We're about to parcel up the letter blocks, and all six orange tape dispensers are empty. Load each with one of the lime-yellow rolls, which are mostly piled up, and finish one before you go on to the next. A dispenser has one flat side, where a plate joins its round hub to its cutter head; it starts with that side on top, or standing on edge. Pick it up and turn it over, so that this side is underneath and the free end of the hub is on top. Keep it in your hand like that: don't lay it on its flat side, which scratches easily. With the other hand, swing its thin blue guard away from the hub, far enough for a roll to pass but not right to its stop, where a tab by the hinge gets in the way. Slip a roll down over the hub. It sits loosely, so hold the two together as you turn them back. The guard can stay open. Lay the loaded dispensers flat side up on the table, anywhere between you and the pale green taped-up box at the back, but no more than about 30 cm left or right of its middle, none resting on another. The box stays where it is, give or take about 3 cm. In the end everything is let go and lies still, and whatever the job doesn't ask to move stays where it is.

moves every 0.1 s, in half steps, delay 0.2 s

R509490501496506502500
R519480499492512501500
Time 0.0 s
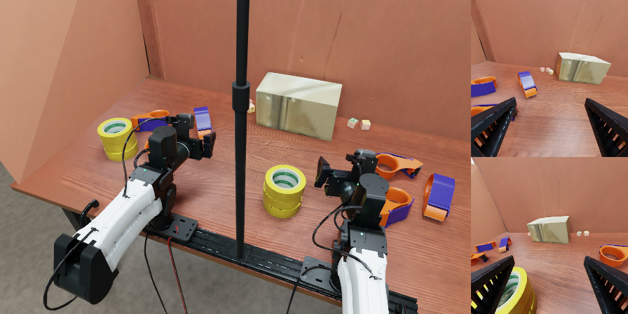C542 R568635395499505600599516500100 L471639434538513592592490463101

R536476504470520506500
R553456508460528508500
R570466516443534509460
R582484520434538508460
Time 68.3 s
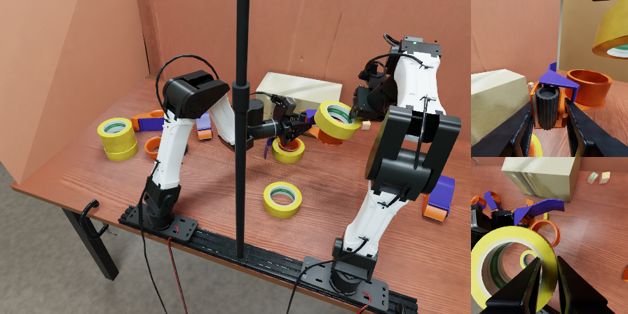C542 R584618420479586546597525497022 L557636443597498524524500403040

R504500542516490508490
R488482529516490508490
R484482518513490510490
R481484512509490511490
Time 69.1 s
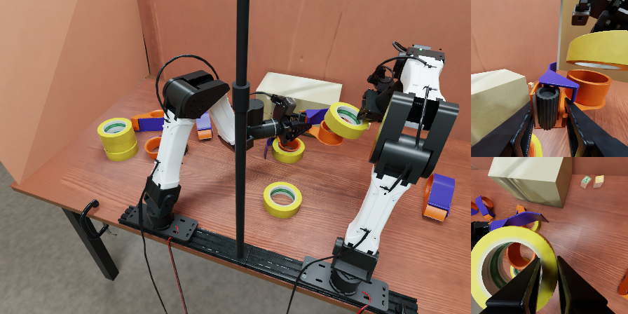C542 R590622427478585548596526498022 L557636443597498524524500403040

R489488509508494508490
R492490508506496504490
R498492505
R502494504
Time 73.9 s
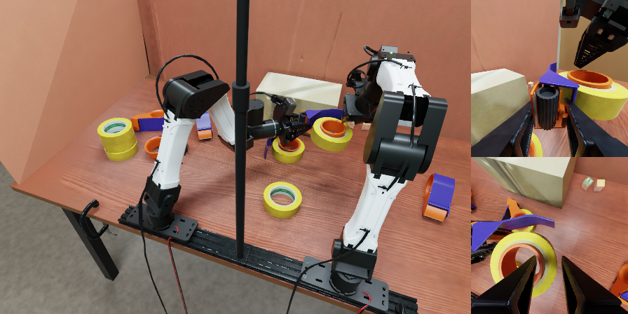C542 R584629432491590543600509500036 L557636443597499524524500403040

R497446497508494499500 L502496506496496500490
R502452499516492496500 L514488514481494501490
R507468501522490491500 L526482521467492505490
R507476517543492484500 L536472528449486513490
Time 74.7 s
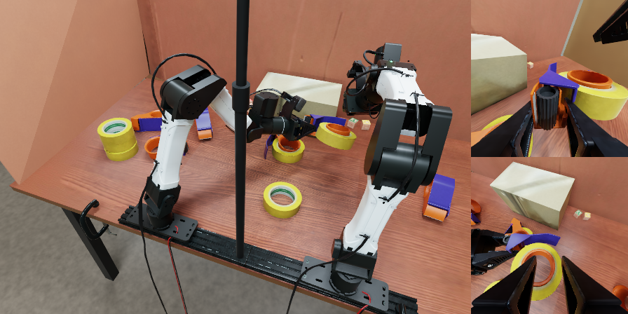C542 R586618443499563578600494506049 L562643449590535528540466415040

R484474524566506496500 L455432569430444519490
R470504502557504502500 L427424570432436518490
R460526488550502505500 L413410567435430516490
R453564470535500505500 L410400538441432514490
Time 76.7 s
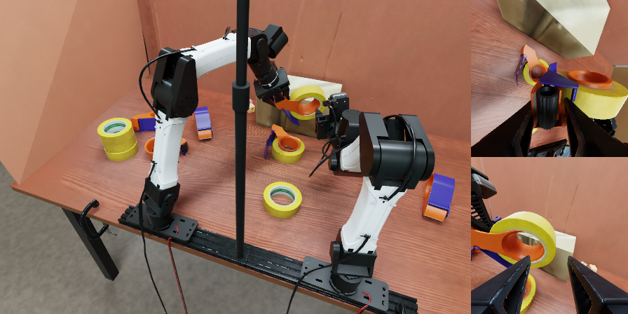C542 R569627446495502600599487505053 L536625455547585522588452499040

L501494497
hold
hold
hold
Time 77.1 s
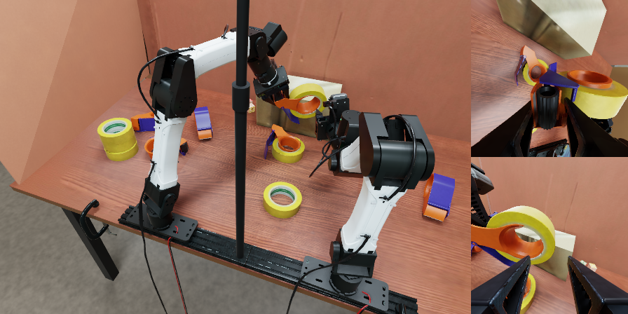C542 R569627446495502600599487505053 L536624454548585523587451498040

hold
R502486510504502498500
R502474521506502500500
R497466540507502501500
R492458560509502501500
R490464565509500501500
R492476564
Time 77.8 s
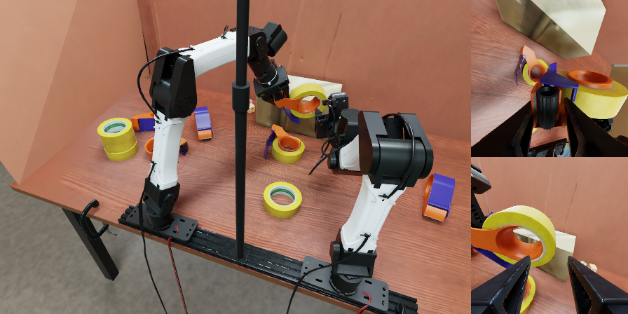C542 R568626451495501600599487505053 L536624454548585523587451498040

R494488548503500501500
R497488534
R499482522504500500460
R501478517504500500460
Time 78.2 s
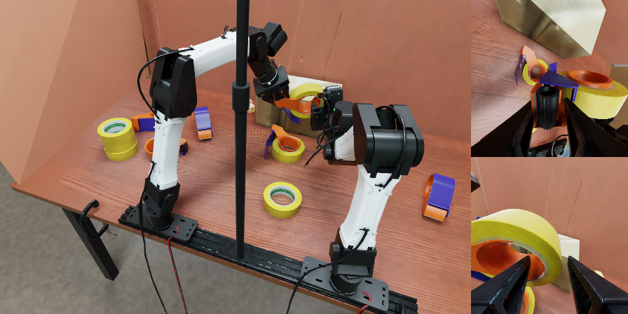C542 R567627457495501600599488505043 L536624454548585523587451498040

R503486512504502498467
R501496508501502493468
R501496508501502491469
R501496508500500489469
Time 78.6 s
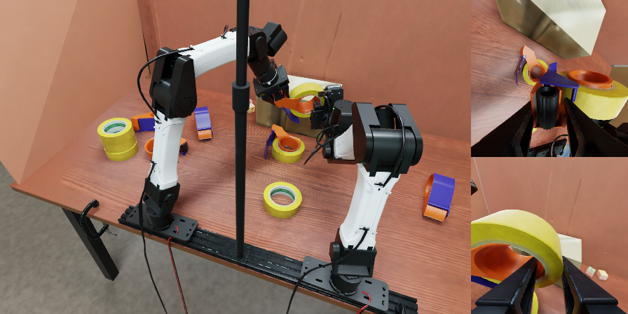C542 R567626458495501600600492505032 L536623455548585523587451498040

R501496508502500488490 L500502500498500501518
R501496508502500488490 L500502500498500501518
R501496508502500488490 L500486496500504496516
R499490507502498490472 L500468494503506492500
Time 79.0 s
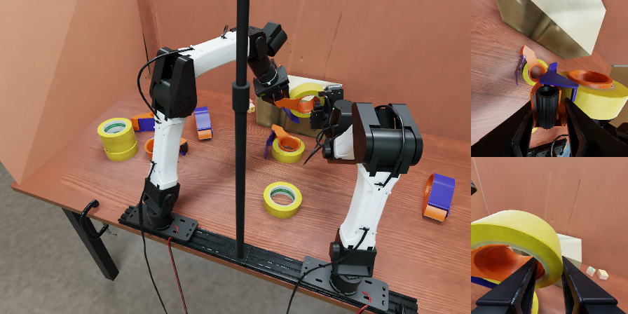C542 R568627458497502600600492504029 L536623454548585522587451499057

R496488506503498492472 L488444488504506494500
R496486506503496492472 L477420481506506493500
R496484517499496503490 L467418479507504495500
R495470524497494514490 L458448478501500502500
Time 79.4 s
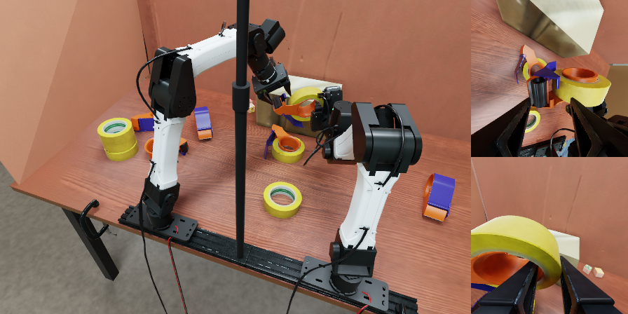C542 R568631458496507600599486505029 L534612452553582523584447495057

R507486536479498528490 L465494493496496510500
R516506543460500539490 L476522506495496513500
R528524530445508549490 L486544512494494516500
R543524519441518555490 L490556517492494516500
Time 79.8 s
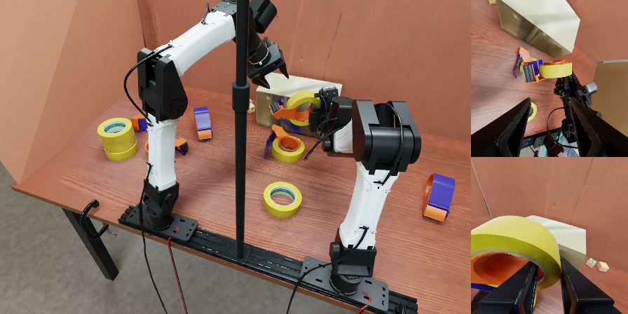C542 R567637462493527596599493510029 L531604449555580524583445494057

R556516498438530559490 L490556517492494516500
R560512488436538559490 L490554517492494516500
R565502473437546557490 L490554517492494516500
R568498465438552554490 L490554517492494516500
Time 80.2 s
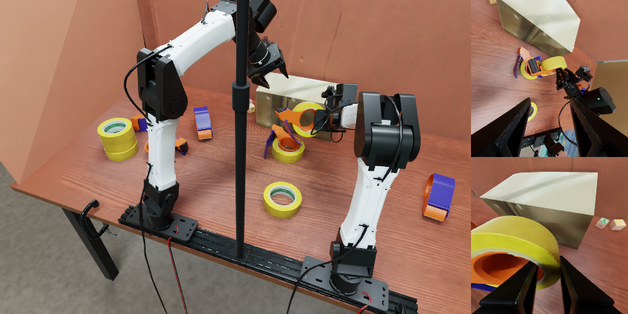C542 R574650458492569572598517495029 L531604449555580524583445494057

R568498456438560548490 L492554516492494516500
R569500452438562543490 L492554516492494516500
R560512442433562537490 L494548516493494514500
R556524433428560530490 L494534511495496509500
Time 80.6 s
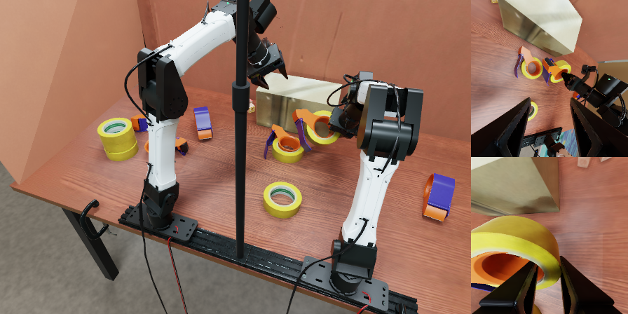C542 R586655445488595530585526454029 L530607450552582523585448496057

R541540437436550523490 L495520504496498506500
R530554442444540517490 L496512500
R519542464467528509490 L499512498
R512528482483520505490 L502508499
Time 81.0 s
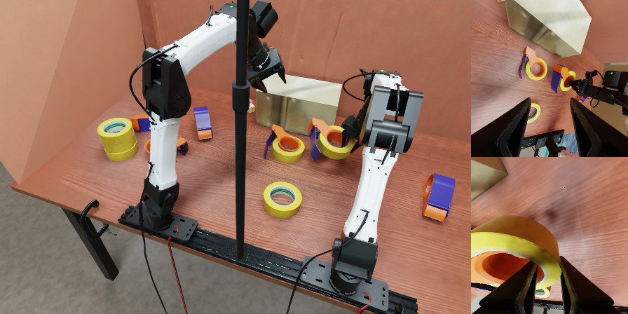C542 R592662434479598498571514431029 L529610451549584523587450498057

R509504496496514502490 L499504498
R506494500498512501490 L499504498
R506494498498512501490
R506494500498512501490 L499504498
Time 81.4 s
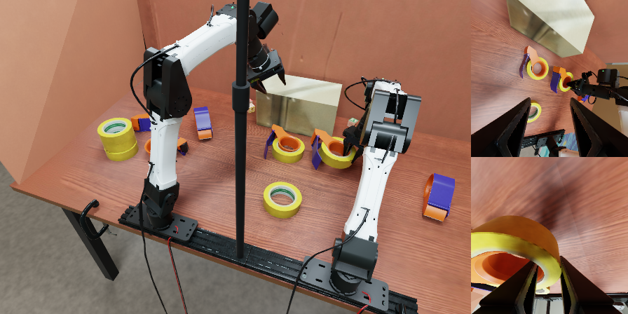C542 R592666432477597491568510428028 L529610451549584522587451498057

R506494498498510501490
R506494500498510501490
R506494498498508501490
R504496498500506500490
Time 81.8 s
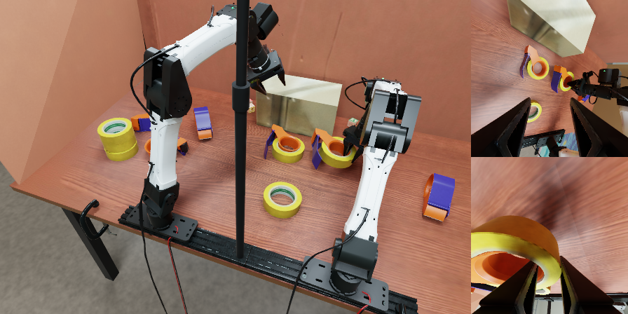C542 R593665432477597492566510426028 L529611451548585522587451498057

hold
hold
hold
hold
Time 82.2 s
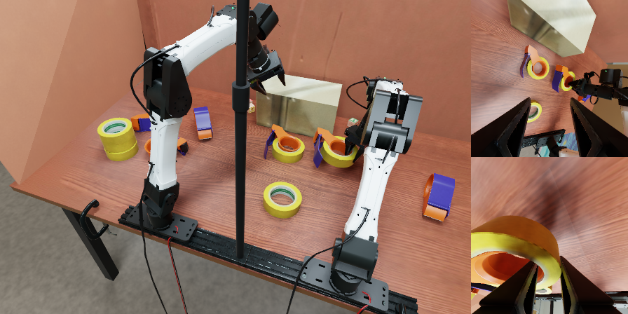C542 R594665432477597492565509424028 L529611451548585522587451498057

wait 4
R497498497
R491508495498508505490
R485516491493516509490
R486526493492524508490
R491534495492530506490
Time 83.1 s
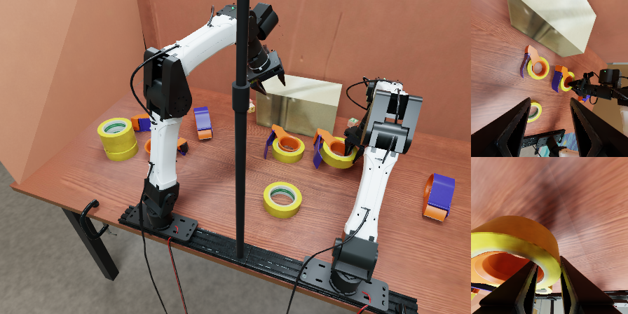C542 R593666431475596491563509423028 L529611451548585522587451498057

R496540495493524503490
R500542494493518503490
R502540495494512502490
R504540494494508500490
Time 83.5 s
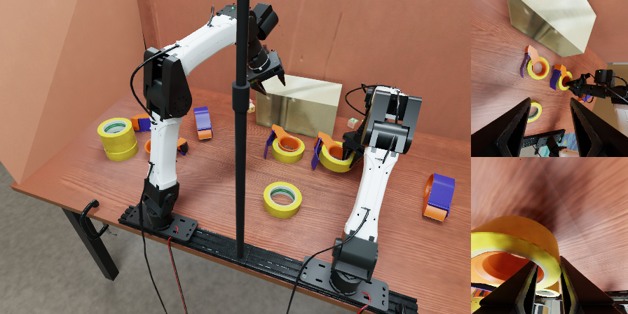C542 R592671431474596492554508416028 L529611451548585522587451498057

R504530498496504500518
R506522504497502499518
R505516502497500499515
R507514501
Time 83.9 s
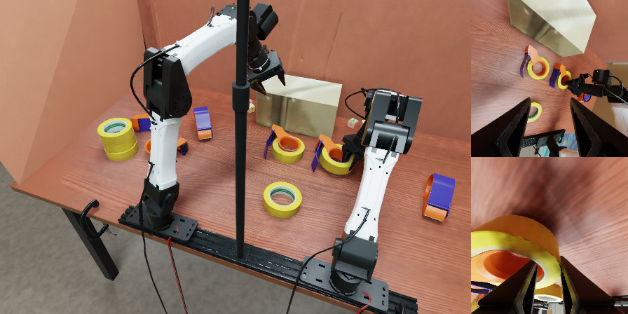C542 R592673431473596493552509415044 L529611451548585522587451498057

R518486506501496493500
R529456512506494489500
R551448492500480478500
R570450466492466466500
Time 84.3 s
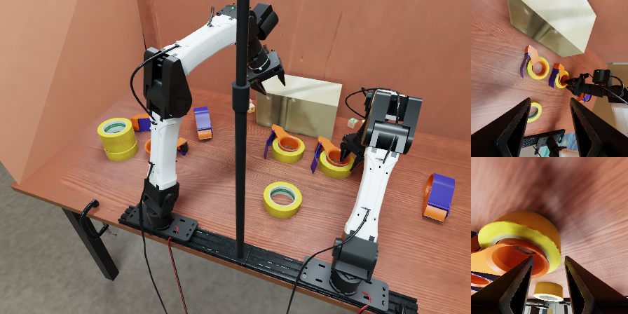C542 R593670432473596494552510415045 L529611451548585522587451498057

R599468446485444448500
R621476436482426432500
R626482438478410421515
R625488437469402415516
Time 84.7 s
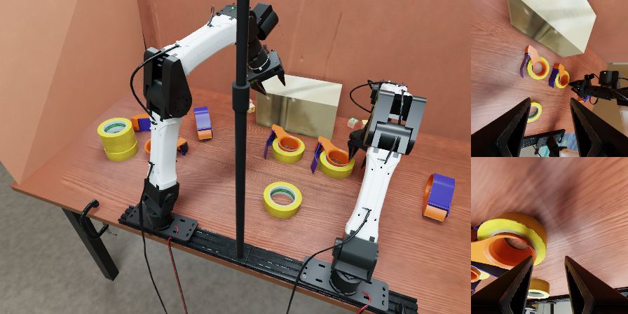C542 R602667427490599487568498427045 L529611451548585522587451498057

R630494437454406415508
R635496435440414414500
R628484442431418412500
R616466445423422411500
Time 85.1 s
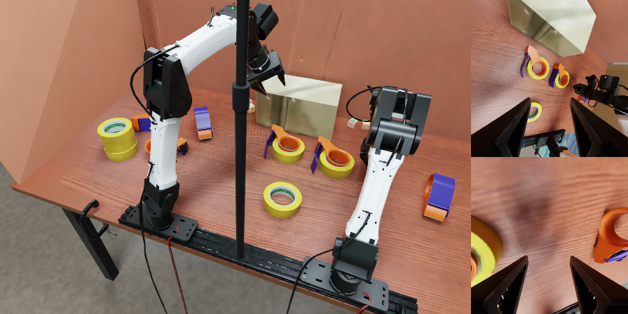C542 R622670420539590483585457469060 L529611451548585522587451498057

R597444453415430412500
R582428457409438412500
R565432468417452422500
R550440470425466434500
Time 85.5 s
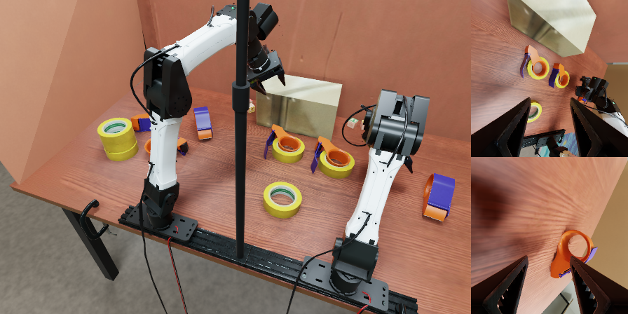C542 R636670416574565483567426507060 L529611451548585522587451498057

R543452473443484452500
R541464470460498467500
R529472471474504479500
R523484467480508484500
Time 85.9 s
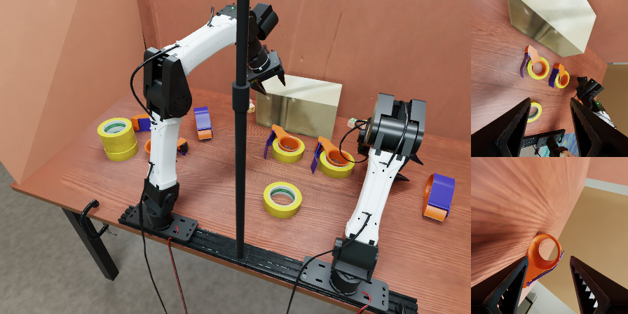C542 R644665418591540487542414530060 L529611451548585522587451498057

R509492470482508488500
R503492477487508490500
R501494478487508490500
R501494478490508491500
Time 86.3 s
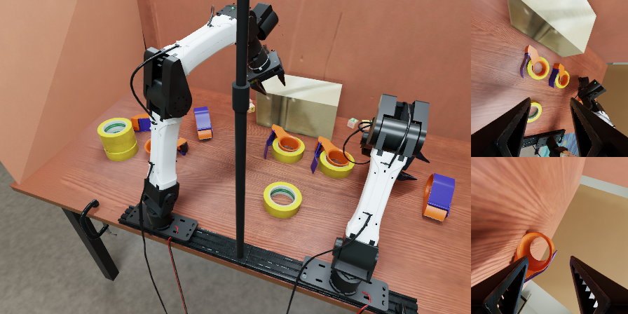C542 R646663416592537485540415533060 L529611451548585522587451498057

R501494478490508491500
R501494478490508491500
R500496480490508491500
R500498485493506494500
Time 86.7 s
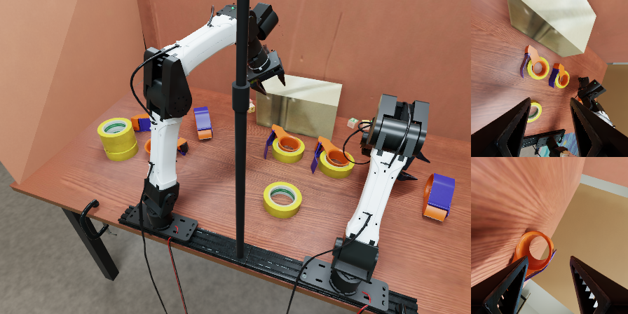C542 R647663415592535484539414534060 L529611451548585522587451498057

R500500489494504496500
R500504494
R499506498
R500506500
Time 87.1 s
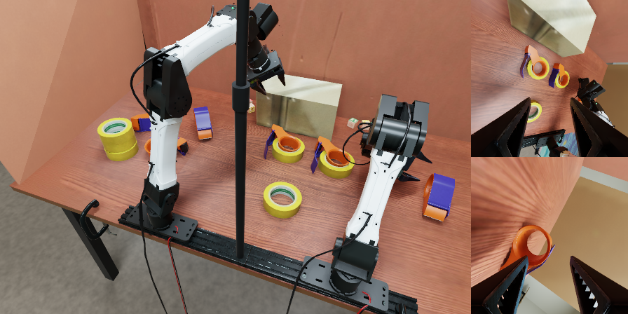C542 R647662413593531480537414536060 L529611451548585522587451498057

R500508500
R501508502
R500508500
R501506502
R501506502
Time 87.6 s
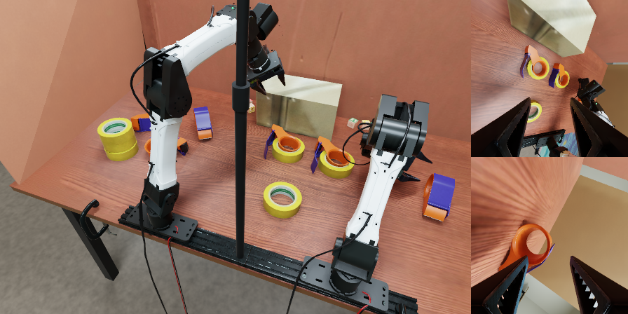C542 R647662413593531480537414536060 L529611451548585522587451498057

R501504502
hold
hold
hold
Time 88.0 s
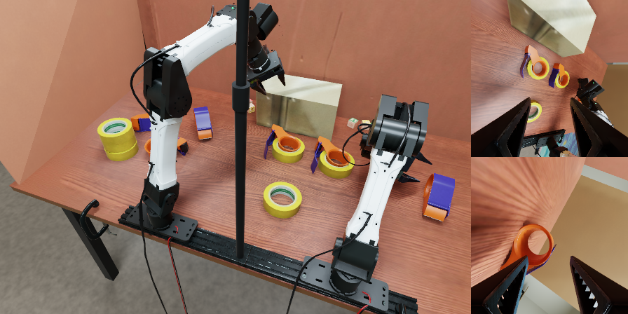C542 R647662413593531480537415537060 L529611451548585522587451498057

R507508512502496506500
R514518522501494508500
R533522521502494510500
R549516523503496507500
R558508515506498504500
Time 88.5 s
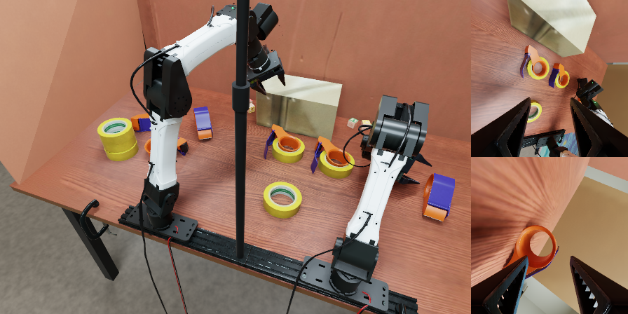C542 R648666413592534480539417539060 L529611451548585522587451498057

R560506508505500502500
R545504505504500500500
R534500508
R518496512504498498460
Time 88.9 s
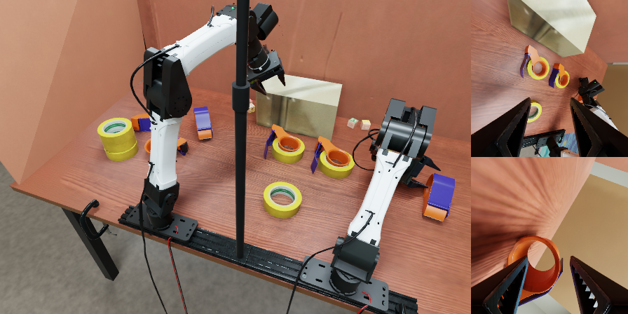C542 R657669411591535478541417537060 L529611451548585522587451498057

R508494510504498498460
R506482510506498498461
R506472508507500497479
R503478512510498498488
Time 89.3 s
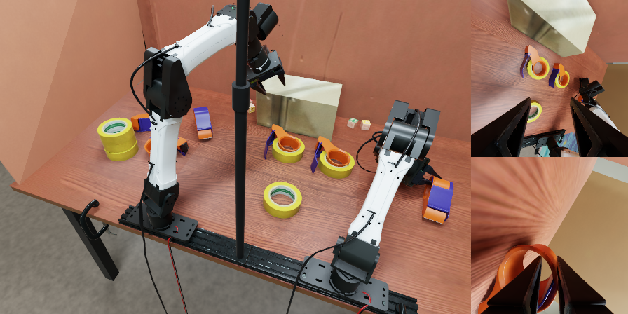C542 R659669410591533476540417538013 L529611451548585522587451498057

R502480514513498499488
R502480514513498499488 L502500499
R502480514513498499490
R501476513508496499490 L508508499496496495500
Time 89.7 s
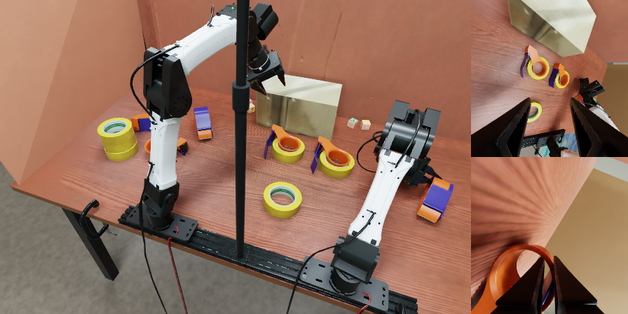C542 R659669410591533476540417539013 L529611451548585522587451498057

R500474511506496498490 L515516500492492490500
R495458513497490493490 L533524506491486480500
R489442515491484489490 L548524510491482469500
R488418518490480482490 L556520509490482461513
R491394521493476477490 L559514506490482456513
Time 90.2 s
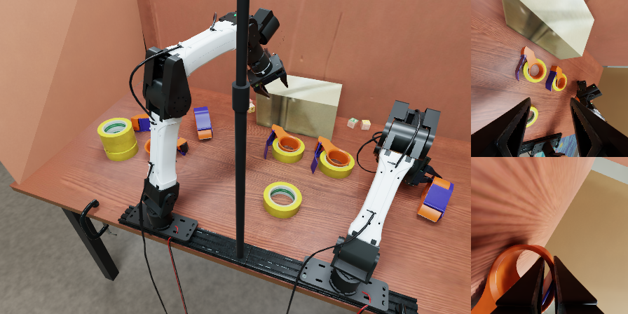C542 R659668411593531479537416539012 L534615455555580525582443502057

R488378538514470477490 L560508499491484452506
R482378551530466479490 L559504490491488452500
R466384575557456487490 L556500479489492453500
R451388594576446496490 L554498473487496453500
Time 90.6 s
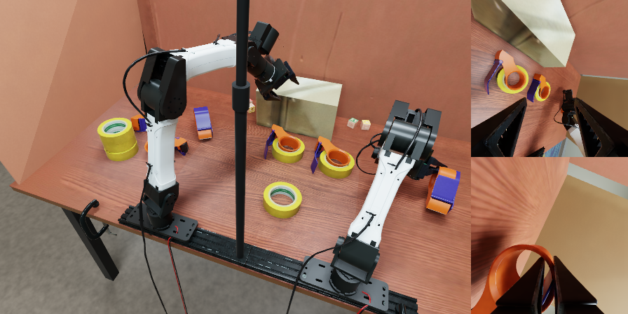C542 R659652415598519494519407531012 L545618460573559534561421506069

R431388605590438508490 L548494465487498453500
R420384609599432515490 L542492461489500453500
R417380596601434523490 L536488452490504454500
R417380580599434528490 L531486450488506455500
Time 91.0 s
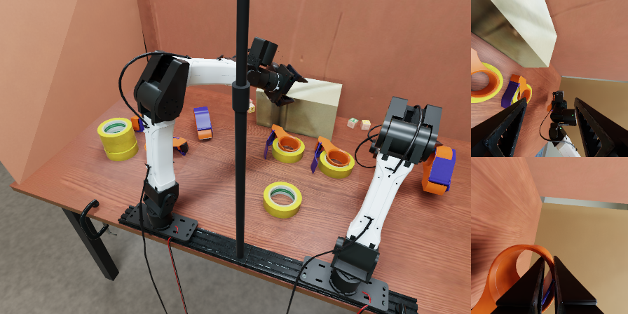C542 R651639428594517528519402498012 L553617458586536537537407505069

R405378574596432533490 L524484444488508455500
R390376574594426539490 L520482439488510455500
R373374570587420542490 L512482434488514455500
R360372563584416545490 L506480430489516457500
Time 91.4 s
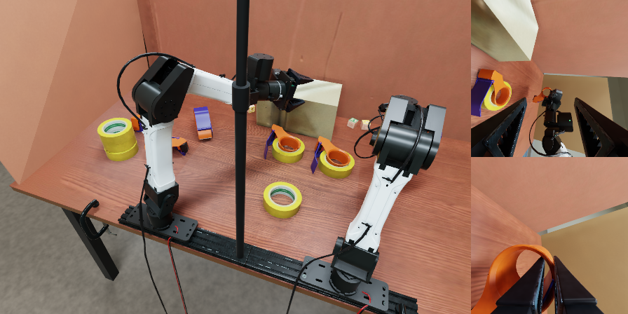C542 R641624438579511560539415464012 L556613452593511535510401503069

R350368550576414546490 L496480428487518460500
R343368540570412549490 L490480424487518460500
R339366524563410547490 L484472426491520458500
R333368511557408548490 L483468429495520461500
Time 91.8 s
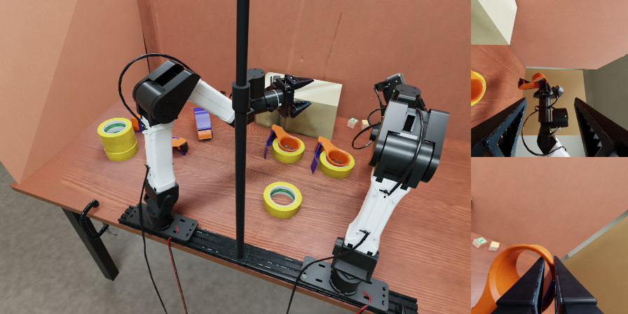C542 R623608445550499587570442459012 L554608442595485529484401501069

R329370496548406547490 L498470444496518469500
R326374484541406546490 L513480458496516480500
R338380475533414538490 L523498473494512492500
R352384467528420530490 L528516484491508499500
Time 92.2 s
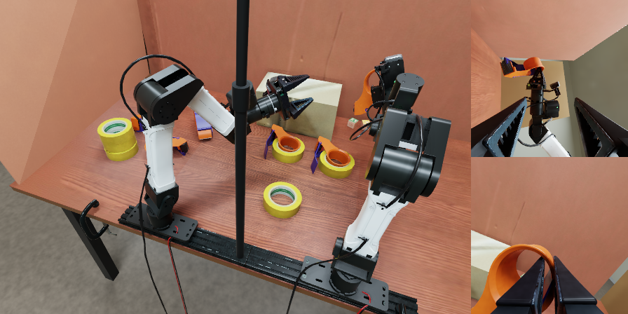C542 R604593446518486597591466478012 L552599434591466522465406499069

R387402467521440519490 L525518492494506500500
R413412469520458511490 L519510494496506500500
R440424475518474506490 L514508498
R458432478516484502490 L514504498
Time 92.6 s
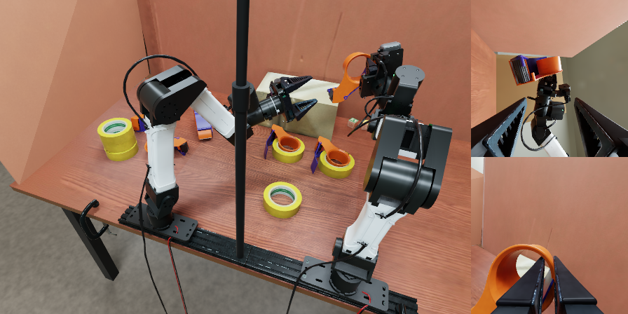C542 R589585444491479597598480505012 L553601432592466520465406502069

R470438480514488498490 L514506498
R473440481514492496490 L514504498
R474438480516492496490 L514500496
R475438482516492496490 L509492496
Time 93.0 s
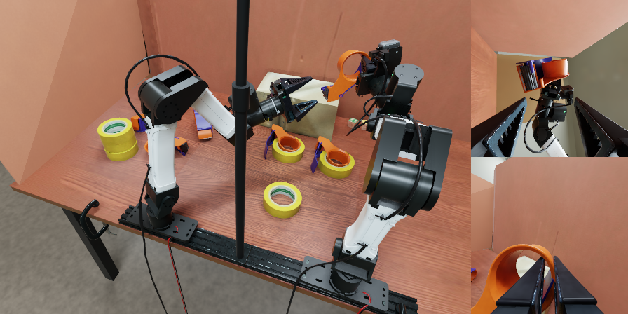C542 R586583443488478597598483508012 L554603432592467520466406504069

R480446484514494496490 L506492498
R487466490508496499490 L502496499
R494488496
hold
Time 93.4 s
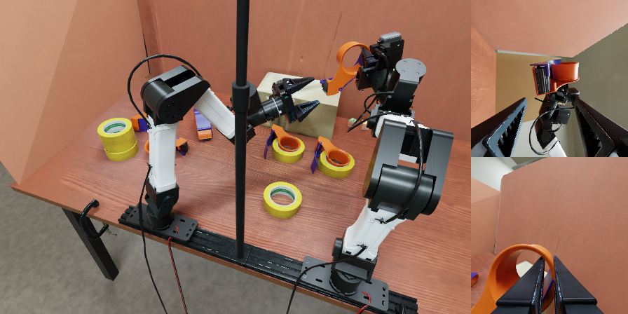C542 R583576441484472595597480510012 L555602432592466519465406504069

R501504502
R501504502
hold
R501502502
R502504504
R501502502
R503504503
R503502503
R503502501
R503502503 L506488500501508502500
R503502503 L513476499502518504500
R503502501 L527470513499520507500
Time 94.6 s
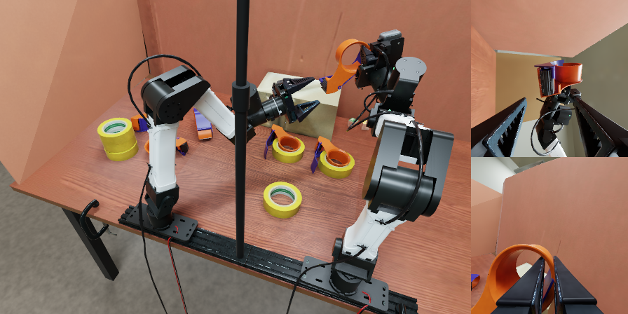C542 R583576441484472595597480511012 L556600432593466517465406504069

R503502501 L536470524494520511500
R503502501 L545482525493512509500
R503502501 L550494516493506509500
R501504502 L539510505494504507500
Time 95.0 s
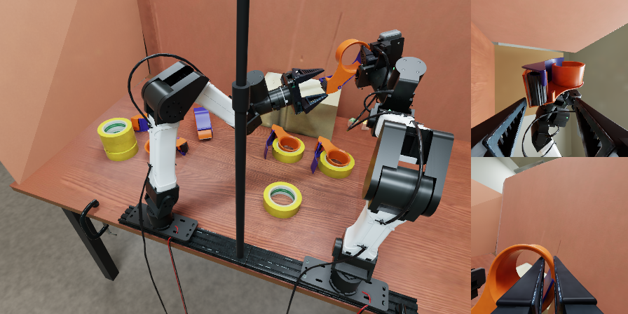C542 R583575441484472595597480511012 L563595434595471509470405510069

R501506502 L528520499493502505500
R501506502 L515522500493500505500
R501504502 L508516503495500504500
R501504502 L502508506
